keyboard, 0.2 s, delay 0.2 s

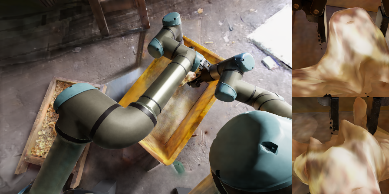R 225 770 308, -40 90 16, 58 12 81, 60. L 158 755 365, 27 91 -31, -58 -11 -81, 31. Camera 967, -6 96 26, 100 6 0

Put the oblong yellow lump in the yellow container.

R> d1 r43 s1 k1 e2 l1 x1 L> a2 r41 w2 l1 x1
